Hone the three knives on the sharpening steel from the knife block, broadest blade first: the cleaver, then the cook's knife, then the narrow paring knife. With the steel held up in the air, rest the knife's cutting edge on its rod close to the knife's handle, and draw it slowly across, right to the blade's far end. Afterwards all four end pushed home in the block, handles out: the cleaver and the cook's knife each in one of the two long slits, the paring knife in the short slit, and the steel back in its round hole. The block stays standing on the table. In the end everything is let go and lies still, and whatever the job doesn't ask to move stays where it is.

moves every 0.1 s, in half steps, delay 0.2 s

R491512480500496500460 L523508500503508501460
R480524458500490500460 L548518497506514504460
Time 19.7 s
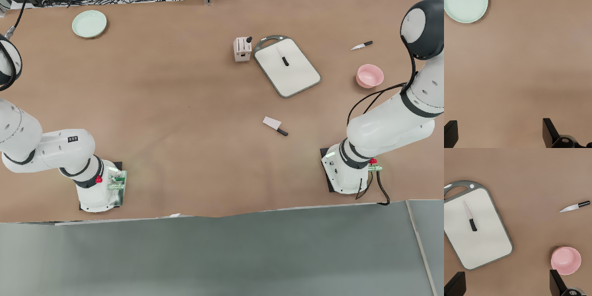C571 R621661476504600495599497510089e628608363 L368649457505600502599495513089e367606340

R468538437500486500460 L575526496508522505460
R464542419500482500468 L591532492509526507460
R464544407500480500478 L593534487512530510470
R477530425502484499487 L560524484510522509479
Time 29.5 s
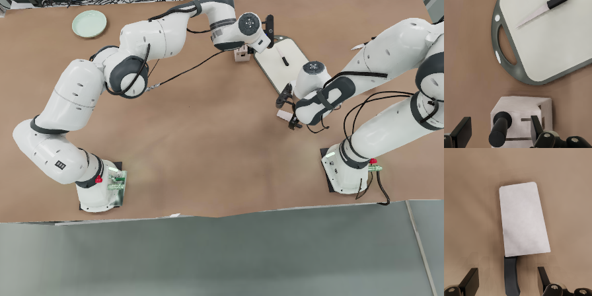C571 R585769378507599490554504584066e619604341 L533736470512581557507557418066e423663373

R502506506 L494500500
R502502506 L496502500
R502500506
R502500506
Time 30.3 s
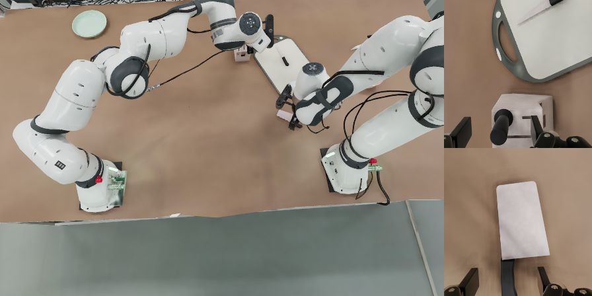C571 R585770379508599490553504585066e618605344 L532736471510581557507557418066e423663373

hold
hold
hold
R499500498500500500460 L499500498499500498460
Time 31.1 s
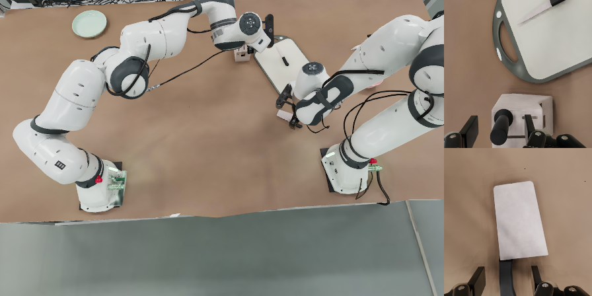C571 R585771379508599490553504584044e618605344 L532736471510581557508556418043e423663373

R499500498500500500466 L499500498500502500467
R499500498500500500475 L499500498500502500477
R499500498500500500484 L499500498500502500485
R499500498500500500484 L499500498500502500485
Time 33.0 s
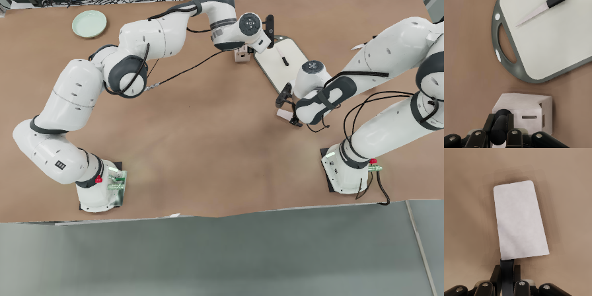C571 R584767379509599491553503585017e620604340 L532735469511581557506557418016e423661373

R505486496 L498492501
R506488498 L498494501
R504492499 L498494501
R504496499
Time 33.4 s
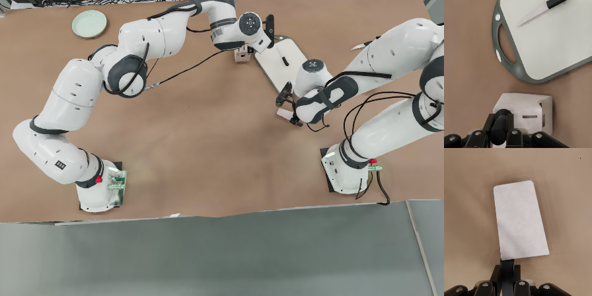C571 R584766379508599490554504584017e621604338 L532734469511581557507557418016e423661373

R504500499
hold
hold
hold
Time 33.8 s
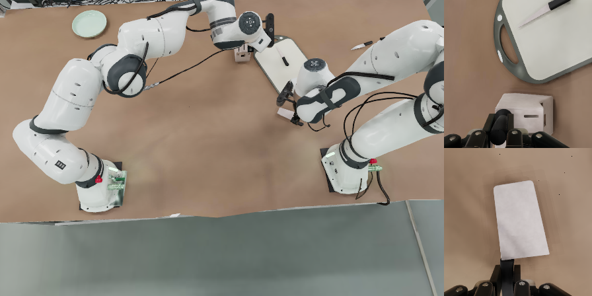C571 R585765379508599490553504584017e623604336 L532734469511581557507557418016e422660373

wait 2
R500488504 L498496494
R500474506498500501490 L500488489
R508456527491500505490 L500478483
R512440551486500509490 L501468478
R510446552488500509490 L499474481
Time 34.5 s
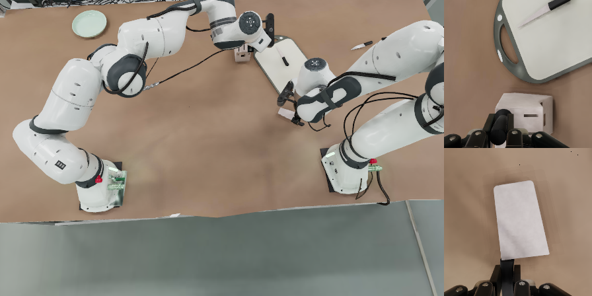C571 R586764379508599489553505584017e624604335 L532733469511581557507557418015e422659373

R511450566487502511490 L498474482
R515458575483502513490 L498478482
R517460587479502512490 L498478482
R514470574482502509490 L498484484
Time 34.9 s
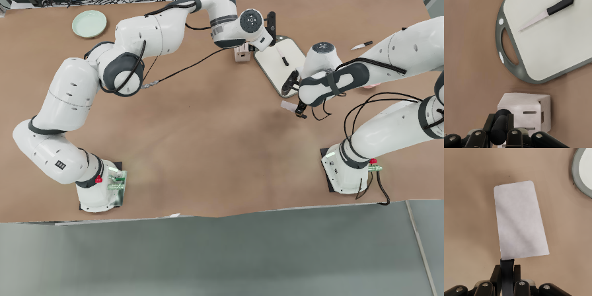C571 R588756386502598482552514584017e629603332 L533728466511581557507557418015e422656372

R509472578480502509490 L498482484
R504474580478500510490 L498482484
R503470590474500512490 L498478484
R504478580479502508490 L499482485
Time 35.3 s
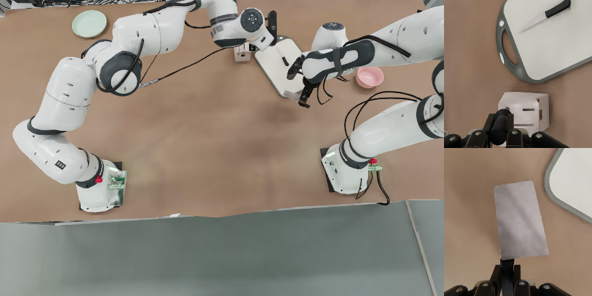C571 R589750396496596474551525582017e629603336 L533726464511581557507557418015e421653371

R499478584477502508490 L499480485
R494476583475502507490 L498480484
R491468591474500510490 L500478483
R493478579477500508490 L499482485
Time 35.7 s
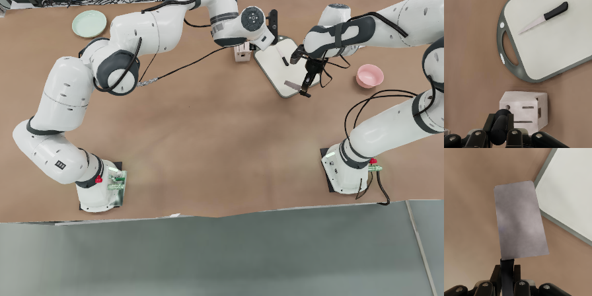C571 R589744406490593465550536579017e627604344 L533723462511581557507557418015e420651370

R490476583477502508490 L499480485
R485474582476502509490 L498478484
R481466588474502510490 L499476481502500499490
R486474578477500506490 L500480483
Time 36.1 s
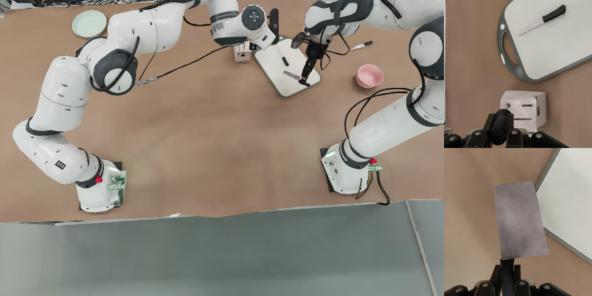C571 R588737415484588456547546575017e625606353 L533720460511581557507557418015e420649369

R482474579477500506490 L495476474506502500490
R476472579476500509490 L492472467513504500490
R470464586474502510490 L492466460519506499490
R478476574477502508490 L493468469519508499490
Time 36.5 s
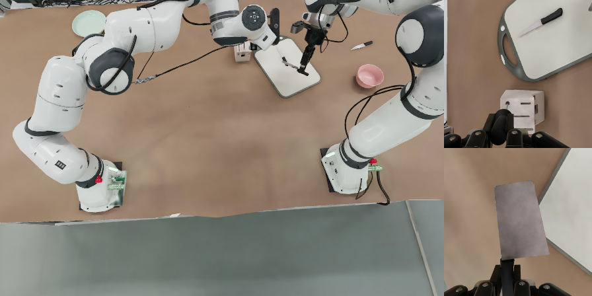C571 R584730424479582447544556570017e622609363 L533717457511581558507557418015e418645367

R474474575477502506490 L489468464525510497490
R470472575476502509490 L484468457531512497490
R461464580474500510490 L479468448535514498490
R470474570477500506490 L482474456529512498490
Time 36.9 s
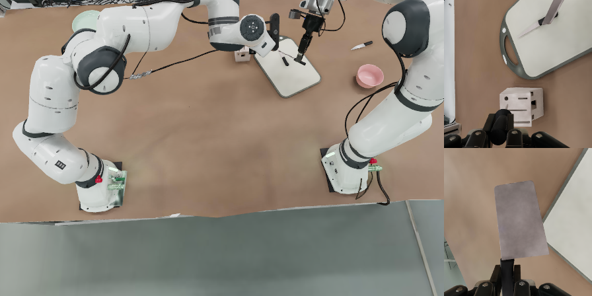C571 R580723432474575439540566564017e619614373 L532713451513575564505564424015e415637363

R465474568477500506490 L480472450529512498490
R458472566475502507490 L479470448531514497490
R449462570473502508490 L479470442535516496490
R459474562476504505490 L484476450526514497490
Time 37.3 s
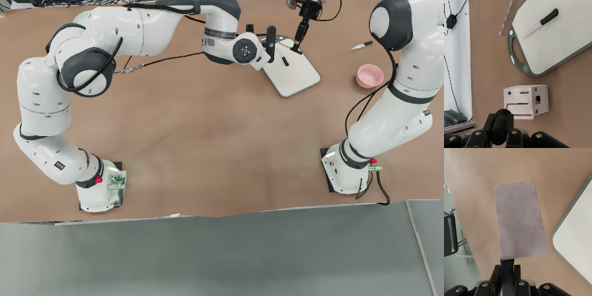C571 R574715439470567432534574558017e617620382 L528710443515566574501574433015e412629357

R454472560476504505490 L484476444526514497490
R448470555474504505490 L483474442528514496490
R439462554472504506490 L482474439533516496490
R454474549477504502490 L488478449526514497490
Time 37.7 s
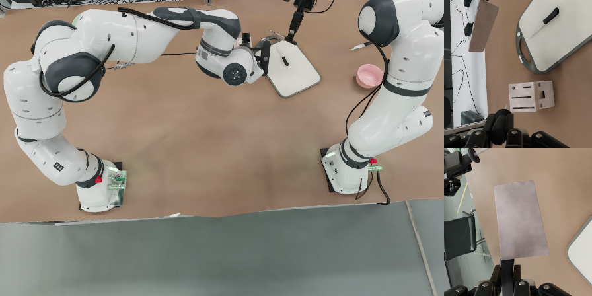C571 R567707444466558426529582550017e616627391 L524709435519556581499582443015e409623351

R450476544475504503490 L484476446528512496490
R443472536474504503490 L484472444531512497490
R431464534472504506490 L482470439535514496490
R447478530477502502490 L489474447529512498490
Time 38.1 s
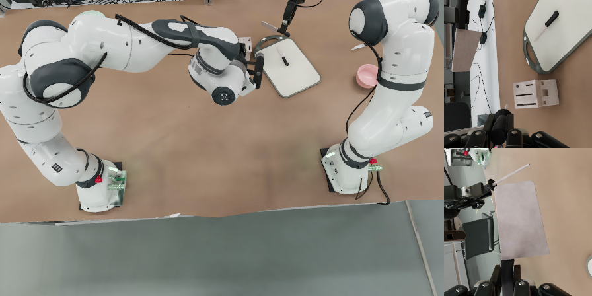C571 R558699448462548421524588541017e615636398 L521708427524545586497589454015e406618345

R446480522478502504490 L488474445529514498490
R443480512476502505490 L488472445529514498490
R431474504472504506490 L486472439533516496490
R449484506475504503490 L494476449526512497490
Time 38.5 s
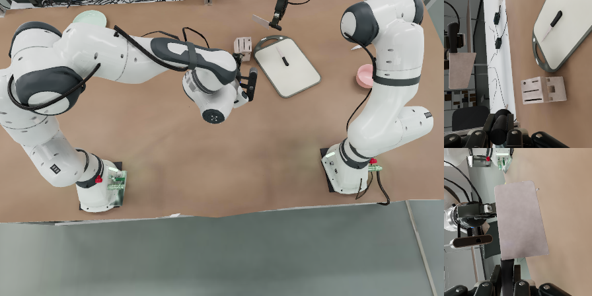C571 R548693448460538416519593533017e613643403 L517706419528533590494594467015e404615340

R449488493475504503490 L499478451524512495490
R445488484474504503490 L505476456520512497490
R437484472472504506490 L506476457522512496490
R449490478475504503490 L510478464516510496490
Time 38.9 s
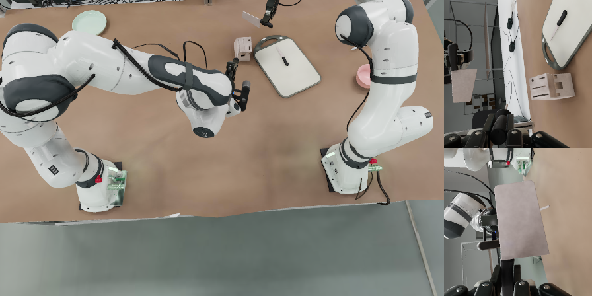C571 R538688445458527413513596523017e612648405 L512705413532523592494597478015e402613336

R451498465475504503490 L516482473511510496490
R447502455473504501490 L523482481508508497490
R441502445471506502490 L526482488506506498490
R449506455477506500490 L528484490505506496490
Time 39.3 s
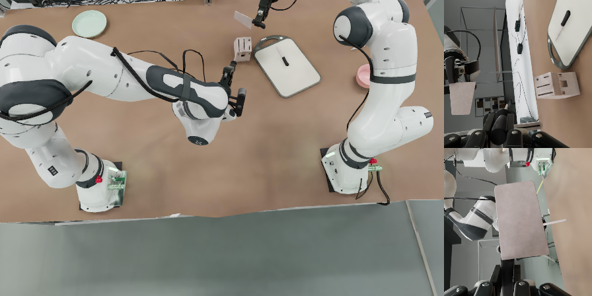C571 R531684440458515410506599514017e610648405 L510705410534518592493598483015e401612334

R459514451482506496490 L528486490505506496490
R468518454485506495490 L527488492503506497490
R475520456488506496490 L522492496
R479522461488506496490 L515496501
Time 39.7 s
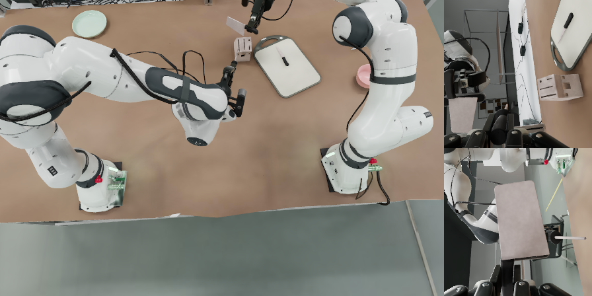C571 R524684432458504409502600504017e609647403 L512703408536516592494599485015e401612334

R484522468490508497490 L510500505
R488524474493508494490 L504506505
R492526479495506493490 L502508506
R496526482497506492490 L501510504
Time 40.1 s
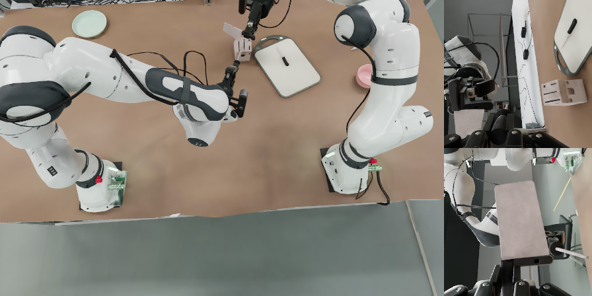C571 R522685427458500409500600499017e608644402 L514702408537515592495599486015e401612334

R496528482497506492490 L503510503
R496530482499506492490 L503508501
R496530484499504492490 L504504500
R496526489499504492490
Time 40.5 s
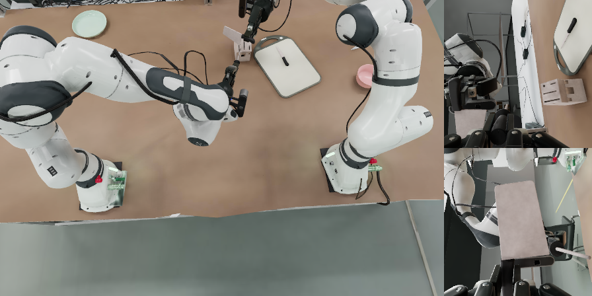C571 R522686425457498410500600498017e609642401 L513703408536515592495599486015e401612334

R497522492499504492490
R496522495501504491490
R497520497501504491490
R497520497501504491490
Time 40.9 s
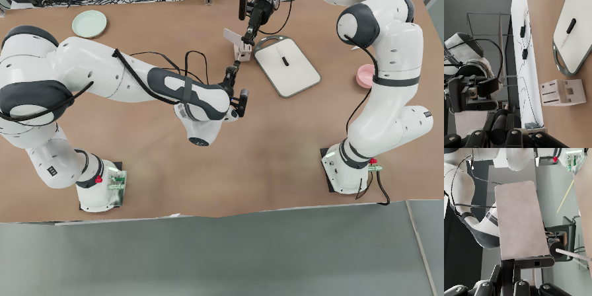C571 R522687424457498410499600498017e609641400 L514703408536515592495599486015e402613334

R499516496500502494490
R501512497500500494490
R502508499
R503504501
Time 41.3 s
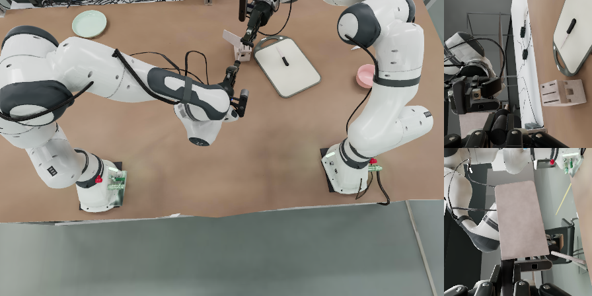C571 R521689424455499411501600498017e609641400 L514703408536515592495599486015e402613334

hold
hold
hold
hold
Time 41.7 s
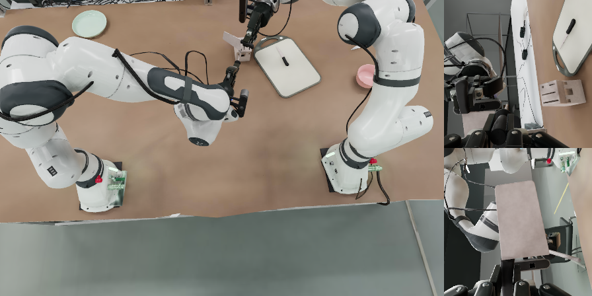C571 R521690423456500410503600498017e609641400 L514703408537516592495599485015e402613334

hold
hold
hold
hold
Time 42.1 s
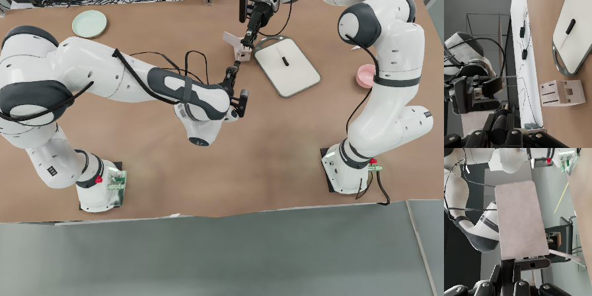C571 R522689423456500410503600498017e609640400 L514703408537516592495599485015e402613334

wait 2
R499504498
R501506497
R504512494
R505518492
R507522489
R506524487
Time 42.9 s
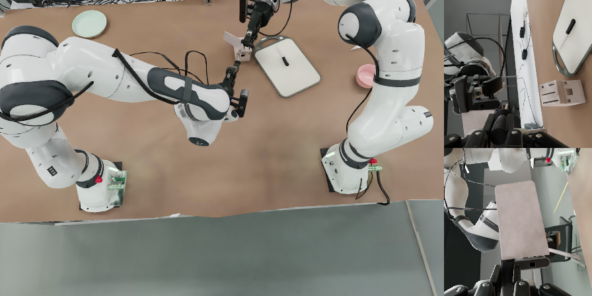C571 R522690423456500410504600498017e609640400 L514703408537516592495599485015e402613334

R507522489
R507522489
R507522489
R507520489
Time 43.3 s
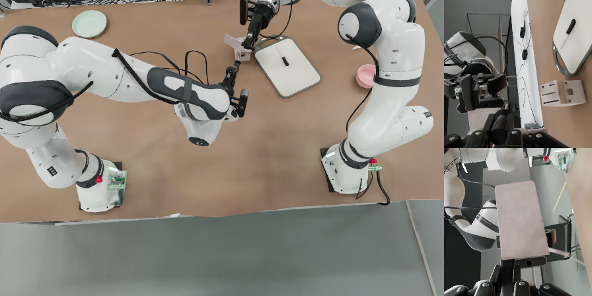C571 R523692422456500410505600498017e609640400 L514703408537516592495599485015e402613334

R507520489
R507520489
R505516492
R504512494
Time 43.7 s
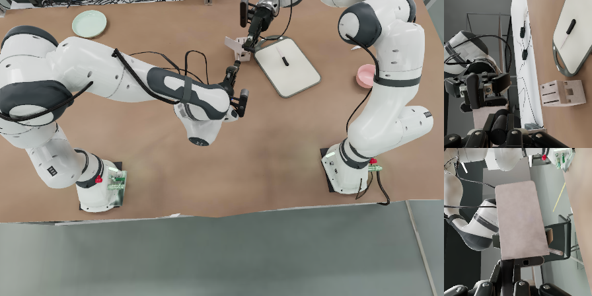C571 R523694421456500410505600498017e609640400 L514703408537516592495599485015e402613334

R504508494
R505508496
R505508496
R505508496
R503508497
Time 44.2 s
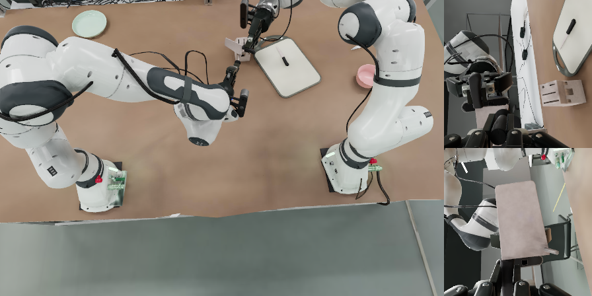C571 R523695421456500410505600498017e609640400 L514703408537516592495599485015e402613334

R503506497
R501504497
L496498501
L497496503
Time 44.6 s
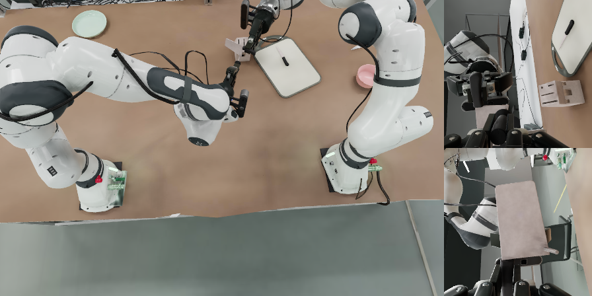C571 R524695421456499410503600498017e609640400 L514703408537516591494599485015e402613334

L497496503
L499496503
L499496503
L498496501
L498496501
L498496501
L498496501
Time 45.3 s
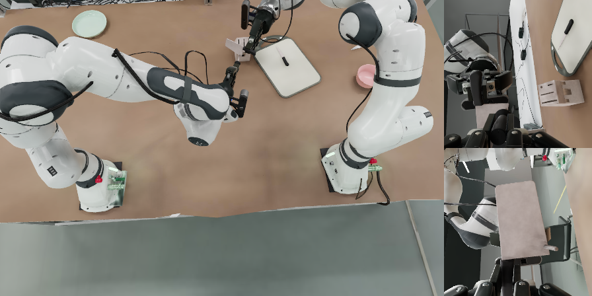C571 R524695420456500410503600498017e609640400 L514703408537516592494599485015e402613334

L498496501
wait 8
R500502500
R500504500
R500506500
R500506500
R498508501
R498508501
R498510501
R499510498
R501510497
R505510496
R507510495
R511510494 L501496502
R514508491 L501496502
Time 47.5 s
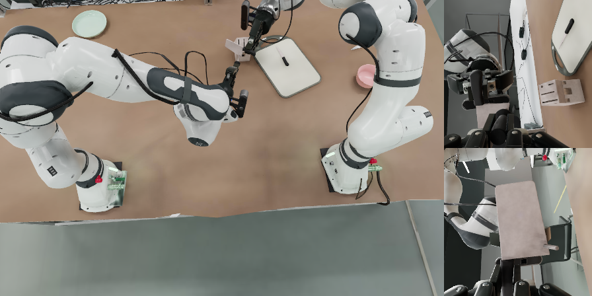C571 R524696420456499410503600498017e609640399 L514703408537516592494599485016e402613334

R517508489 L501496504
R521508488 L500496504
R523508487 L498496505
R525508487 L498498505
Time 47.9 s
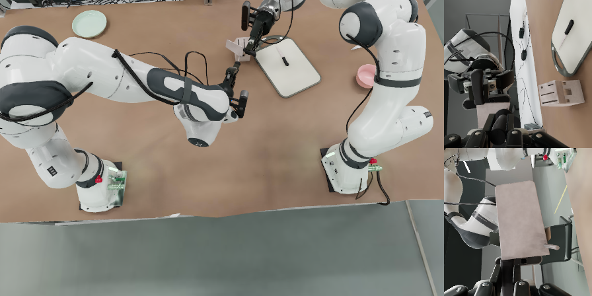C571 R525696419455499410503600497017e610639399 L514703408537516592494599485016e402613334

R525508487 L500498504
R527508486 L500500504
R529510485
R529510485
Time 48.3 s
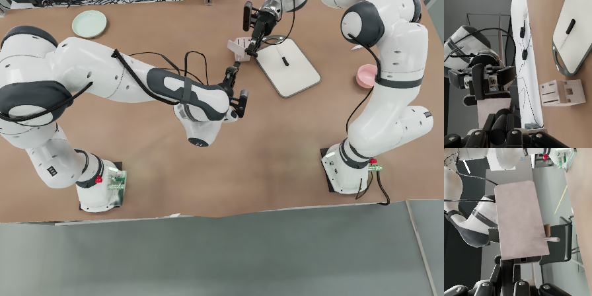C571 R526696418455499411502600498017e610637398 L514703408537515592495599486016e402613334

R531510485
R531510485
R530510483
R532510482
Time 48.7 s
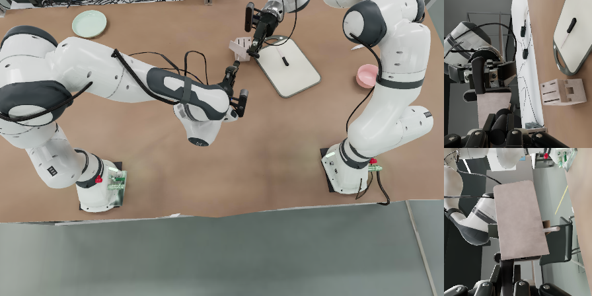C571 R528696417455499411502600497017e611636397 L513702408536515592495599486016e402613334

R532512482 L502504499
R532512484 L502504499
R532512484 L502504499
R534510483 L502504499
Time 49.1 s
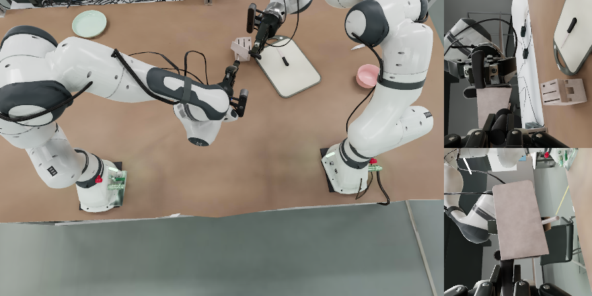C571 R529696416454498411502600497017e611635396 L513702408536515592495599486016e402613334

R534510483
R534508483
R534508483
R534508483
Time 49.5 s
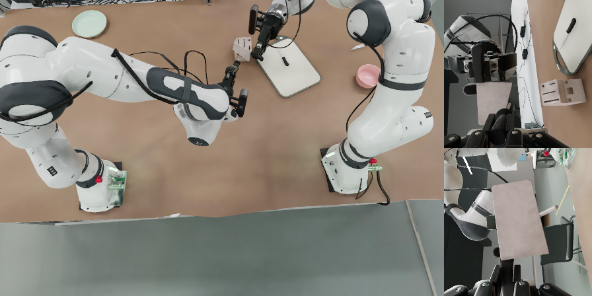C571 R531696414454498411502600497017e612633395 L514703408536516592495599485016e402613334

R532508484
R532506484
R532506484
R532506484
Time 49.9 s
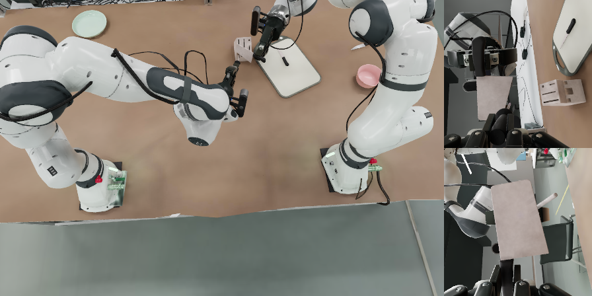C571 R534696413454498411502600497017e613632394 L514703408536516592495599485016e401613334

R534506483
R535504485
R536504482
R538504482
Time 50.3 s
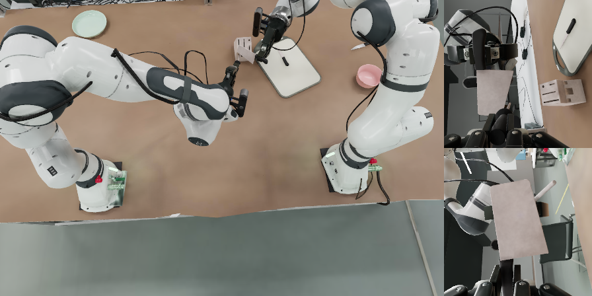C571 R536697412454498411502600497017e614631393 L514703408536516592495599485016e401613334

R542500480
R545498477
R551498481498500494490
R555494488493506492490 L501504497
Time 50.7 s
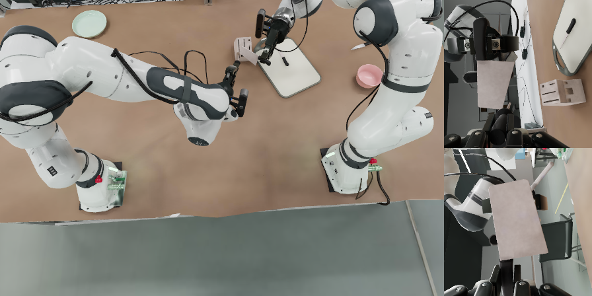C571 R539697410454499411503600497017e615629392 L514702409536515592495599485016e401613334

R548494514485516488490 L500508494
R539496537477524483490 L499510492
R520498561471530479490 L499510492
R501500578466536476490 L499510492
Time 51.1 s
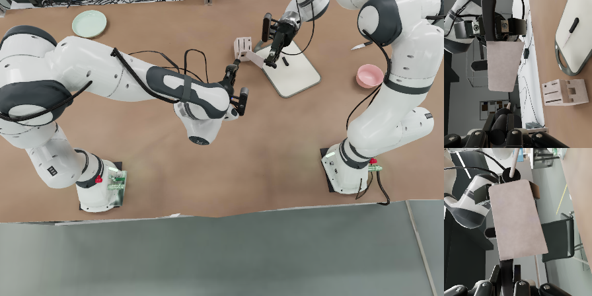C571 R545700410450497414508599492017e617628391 L514702409536515592496599486016e401613334

R485506587464536477490 L502510493
R476510592462536478490 L502508493
R472512591462534478490 L502504495
R470514592459534477490 L503504497
